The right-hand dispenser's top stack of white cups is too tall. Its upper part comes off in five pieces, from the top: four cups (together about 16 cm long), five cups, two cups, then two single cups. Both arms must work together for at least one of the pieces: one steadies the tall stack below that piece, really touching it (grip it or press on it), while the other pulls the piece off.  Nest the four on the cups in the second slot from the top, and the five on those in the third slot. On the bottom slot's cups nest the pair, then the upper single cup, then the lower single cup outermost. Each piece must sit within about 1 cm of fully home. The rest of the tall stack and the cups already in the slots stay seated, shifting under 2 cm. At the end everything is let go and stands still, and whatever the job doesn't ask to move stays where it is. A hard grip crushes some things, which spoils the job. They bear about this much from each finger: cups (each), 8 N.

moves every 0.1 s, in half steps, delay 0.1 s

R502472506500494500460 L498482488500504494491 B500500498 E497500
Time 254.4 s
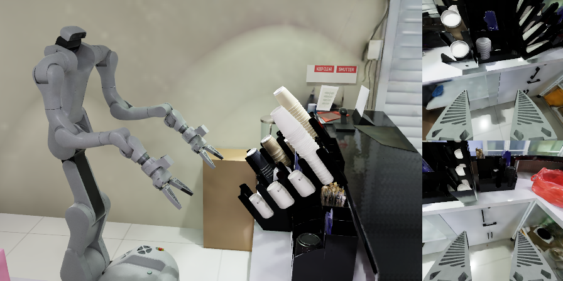C520 R475721654572565476469500405119e341660710 L511722762571565474465501406119e376660821 E500530

R506446511500486500460 L498468475500508487490
R515408520501478502479 L497448459501514478495
R518382523499472503500 L494434449502518474500
R520366523498470501500 L492426444501520472500
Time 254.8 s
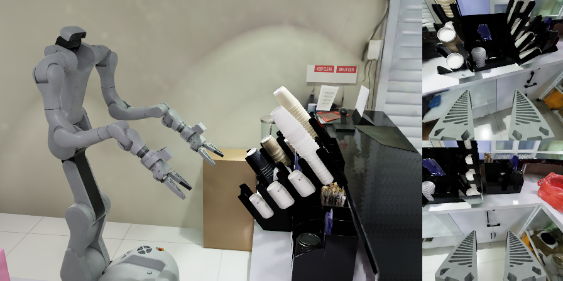C520 R476708657573566485480501402077e342659703 L511713755576557469459505409109e374660823 E500530

R518366521498470501500 L494424443502520470500
R519366525498468501500 L494422443502520470500
R519364525496470501500 L493422443502520470500
R516364516494474502500e529392315 L493422441502522470500
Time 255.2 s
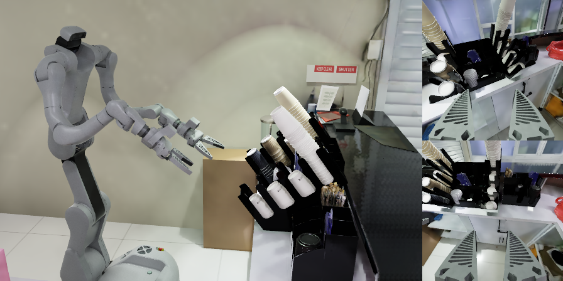C520 R481684666575566504503502400077e349653684 L510697742581541458449516416109e372660827 E500530

R514352516495474504500e538368325 L492422439502522470500
R514328516494488496500e541380366 L495422441502520470500
R518312515494506487500e545406415 L495422441502520470500
R520310529496514482500e553434463 L497420440502522468500
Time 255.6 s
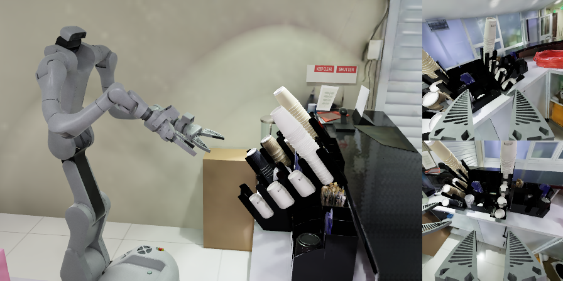C520 R483665672574566512514502401077e354640664 L509681729581524446441529424109e374659831 E500530

R522310541497518480500e565452497 L496418438502522468500
R524314551499520477500e566458509 L497420440501520470500
R525320561499520477500e526406439 L495422442501520472500
R523332562499518477500e491340380 L497438454502516476500
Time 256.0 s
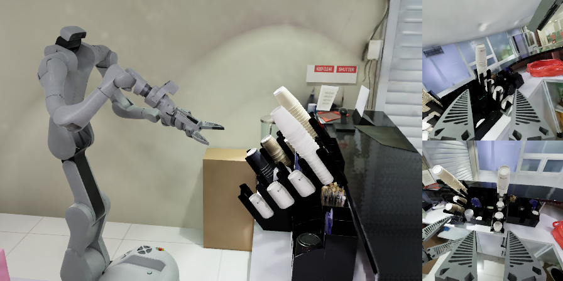C520 R487638682581559505506500400077e361630659 L508665717575507435438542433109e380657832 E500530

R522334520499524477500e480288372 L499452465502512480500
R521350495499524479500e481294407 L499474479501506491500
R521358493501520478500e489312442 L500490494
R517384488500514481500e492378469
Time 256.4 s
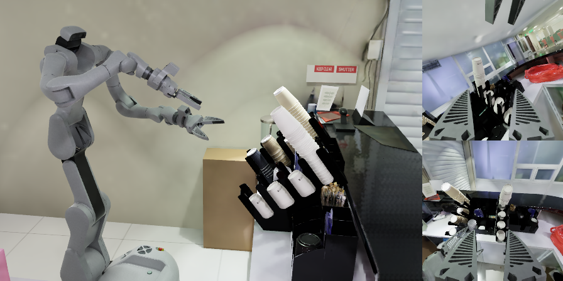C520 R489621692585553497497500400077e361603643 L507657711571500430439548437109e385655832 E500530

R513410487499506485500e496440489
R503464497
R498494501
hold
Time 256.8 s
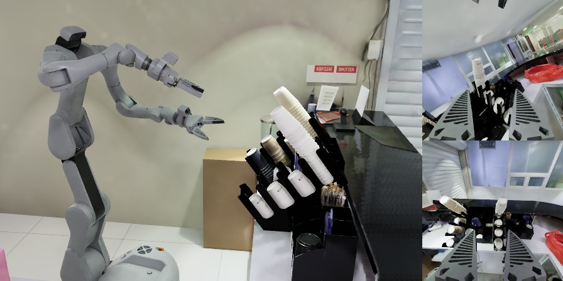C520 R491608690588547493493500400077e360590640 L507657711571500430439548438109e385655832 E500530

R499496503
R499496503
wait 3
B505501499
B510501499
B515501499
B519502499
B521502498
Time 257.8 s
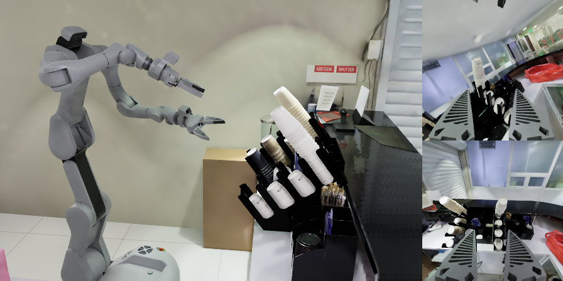C520 R492608690588547494493500400077e361590639 L509657710571500430438549438109e387655831 E500530

B521503498
B521503498
B521503498
B522503499
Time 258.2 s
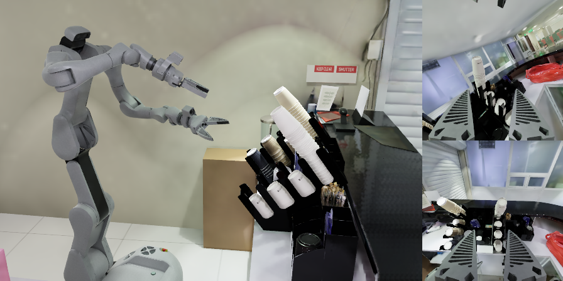C520 R497608688588547493493500400077e365590638 L513657708571500430438549438109e392655830 E500530

B522503498
B522503498
B522503498
B522503498
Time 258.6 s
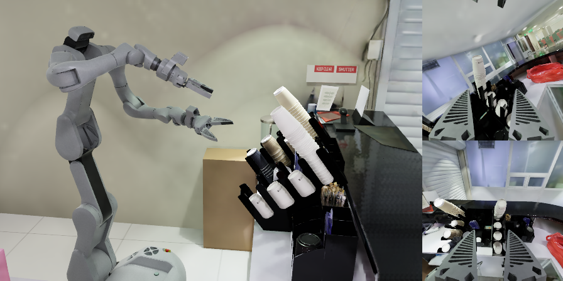C520 R502608687588547493492500400077e370590637 L518657707571500429438549438109e397655829 E500530

B522503498
B522503498
B522503499
B522503499
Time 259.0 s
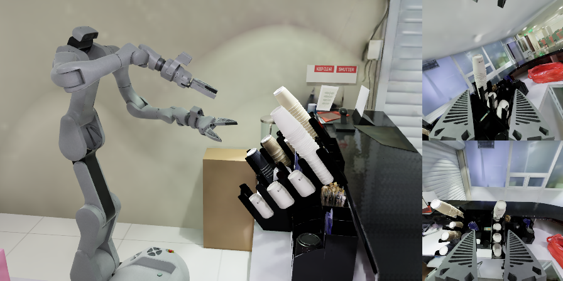C520 R507608685588547493492500400077e375590635 L523657705571500429438549438109e402655827 E500530

B521503498
B521503498
B521503498
B522503498
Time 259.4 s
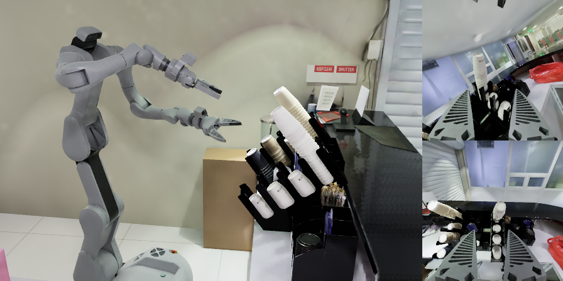C520 R511608684588547493492500400077e379590634 L528657704570500429438549439109e407655826 E500530

B522503498
B522503498
B522503498
B522503498
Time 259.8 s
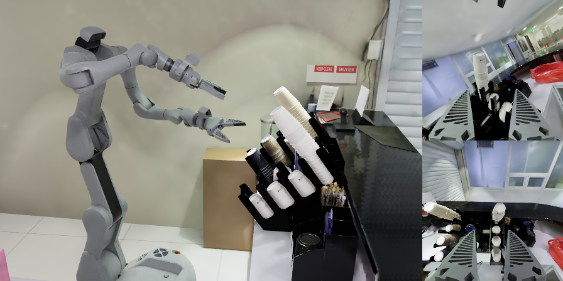C520 R516608682588547492491500400077e384590633 L533657702570500429438549439109e412655825 E500530

B522503499
B522503499
B522503498
B521503498
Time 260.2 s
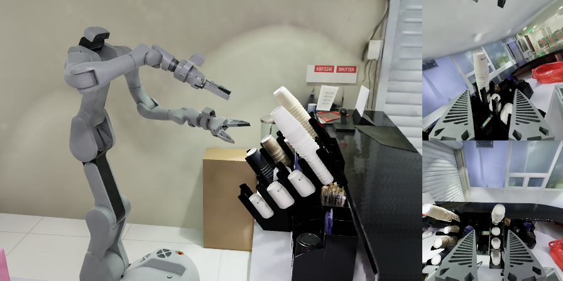C520 R521608680588547492491500400077e389590631 L538657700570500429438549439109e417655823 E500530

B521503498
B521503498
B522503498
B522503498
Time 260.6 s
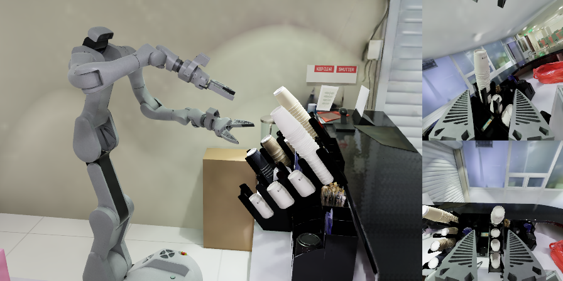C520 R525608679588547492491500400077e393590630 L542657698570500428437549439109e422655822 E500530

B522503498
B522503499
B522504499
B522504498
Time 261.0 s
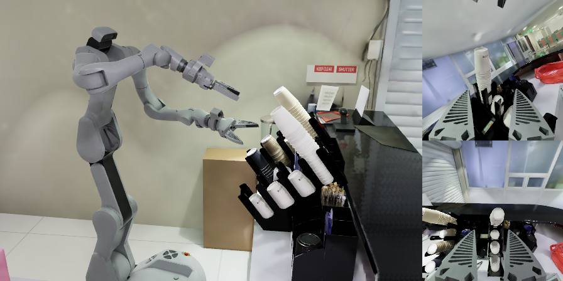C520 R530608677588547492491500400077e398590629 L547657697570500428437549439109e428655821 E500530

B522503498
B522503498
B521503498
B521503498
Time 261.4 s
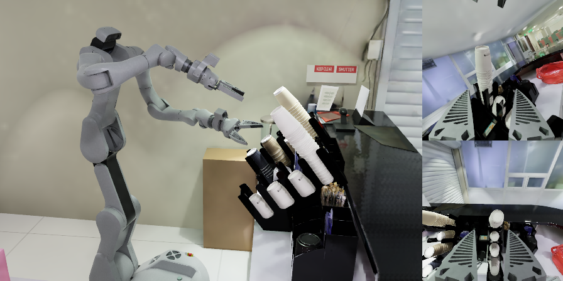C520 R535608675588547492490500400077e403590628 L552657695569500428437549439109e433655819 E500530

B521503498
B522503498
B522503498
B522503498
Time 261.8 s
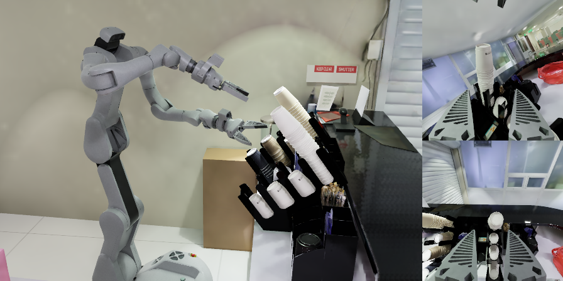C520 R540608674588547491490500400077e407590626 L557657693569500428437549440109e438655818 E500530

B522503499
B522503498
B522503498
B522503498
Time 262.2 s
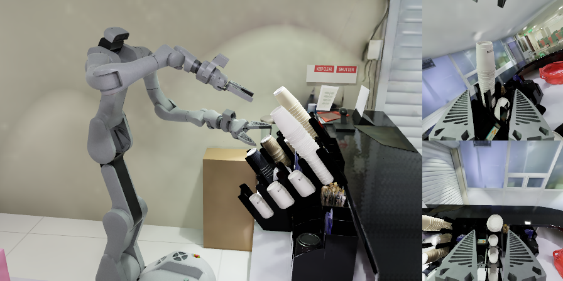C520 R545608672588547491490500401077e412590625 L561657692569500428437549440109e443655816 E500530

B521503498
B521503498
B521503498
B522503499
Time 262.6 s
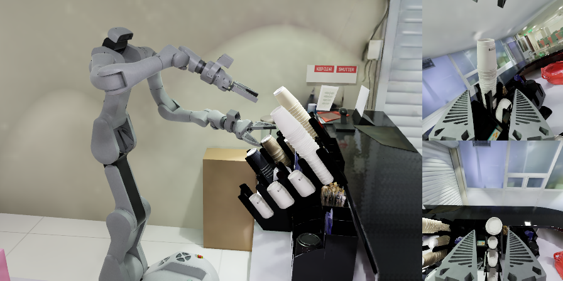C520 R549608670588547491490500401077e416590624 L566657690569500427436549440109e448655815 E500530

B522504499
B522504498
B522503498
B522503498
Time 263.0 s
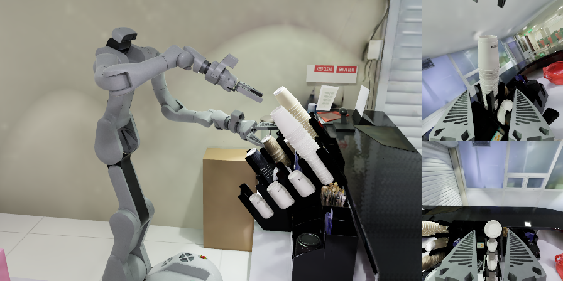C520 R554608669588547491489500401077e421590622 L571657688569500427436549440109e453655814 E500530

B522503498
B522503498
B521503498
B521503498
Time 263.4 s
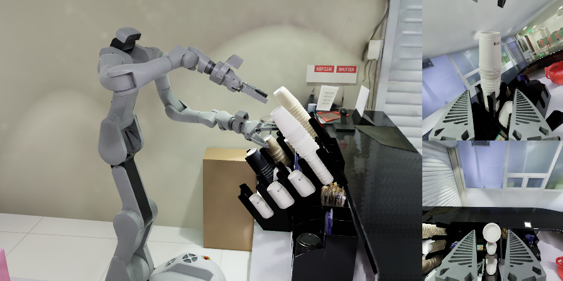C520 R559608667588547490489500401077e425590621 L576657686568500427436549440109e458655812 E500530

B516503499
B512502499
B507502499
hold
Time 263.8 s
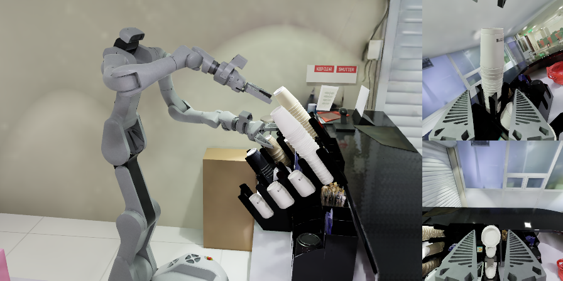C520 R562608665588547490489500401077e429590620 L580657685568500427436549440109e462655811 E500530

hold
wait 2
R511514500 L514500482
R523528500502502499500 L529498463499500498500
R530544501 L541490450
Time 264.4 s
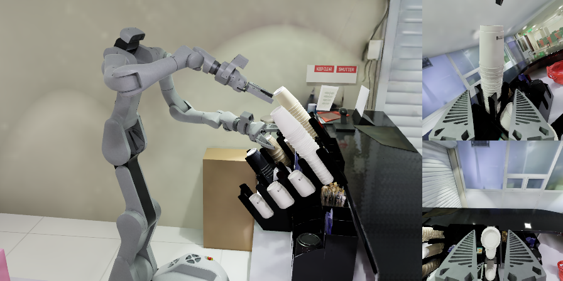C520 R564608665588546490489500401077e430590620 L581658683568501427436549441109e465654809 E500530

R533548502 L548486447497502497500
R529544502e507506506 L544486453
R523538500e503500503 L537486462
R526514496 L531488464
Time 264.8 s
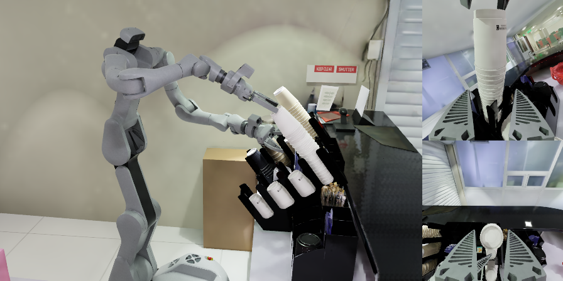C520 R570618665587547490488500401077e433593622 L590658673567500426436549441109e474651800 E500530

R525518497 L530490467
R521526498501500497495 L528490468
R521532498500500500495 L528490468
R513526499501500502495e503496503 L527490470497500499495
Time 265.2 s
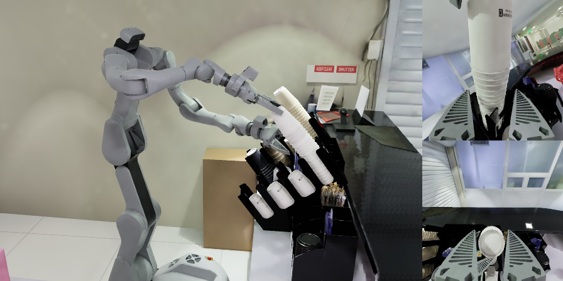C520 R575620665588546490488501401074e434594623 L596657667567500426436549441109e480647793 E500530

R504514500500500500495e499490498 L527490470499500498495
R504492499501502497495 L516492481499500498495
R502494499 L506490493497498499495
L499496498498498501495
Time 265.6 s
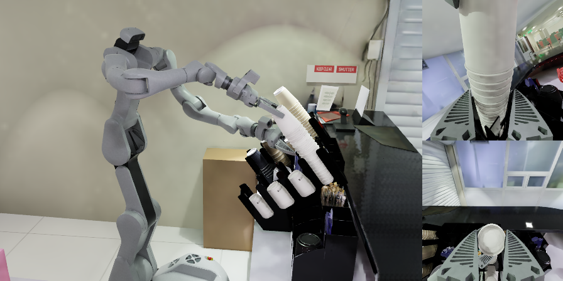C520 R576623665588546490488501401069e434594623 L600656662567499426436549441102e484644788 E500530

L499500498500500500495
L498502501500500500495
L498500501500500500495
hold
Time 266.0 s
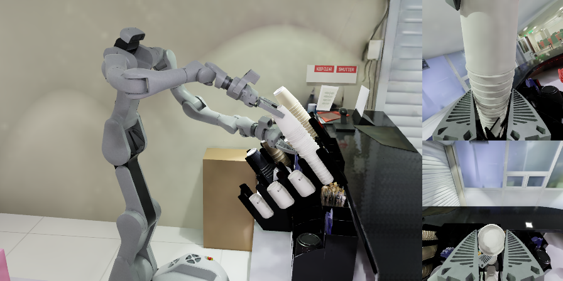C520 R576623665588546490488501401068e434594623 L600656662568499426436549440094e484644788 E500530

hold
hold
R488484502500500500495
R478466504500500500495
R467446502
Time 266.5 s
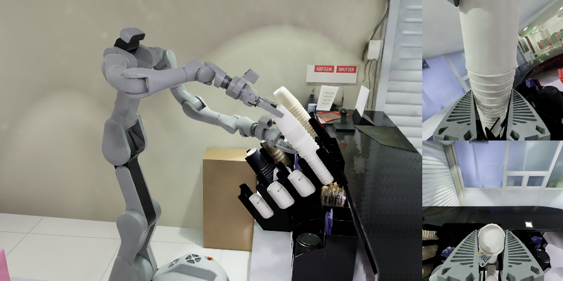C520 R574622665588546490488501401067e434593622 L600656662568499426436549440093e484644788 E500530

R456436502497498499508
R451434502
R451434500
R450434498e471452485
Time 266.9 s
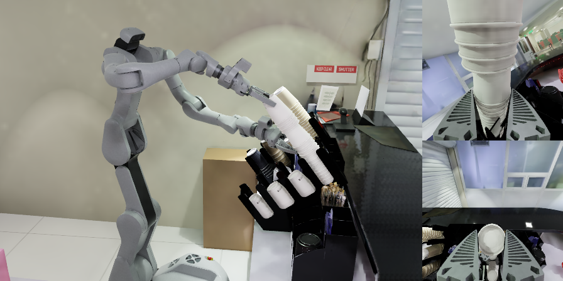C520 R565610667588546491489501401067e430587620 L600656662568499426436549440092e484644788 E500530

R450434498e469448486
R444452494 L482500520500500500528
R436480490 L464502540500500500528
R435518486501502502500e436488484 L448508565500500500515
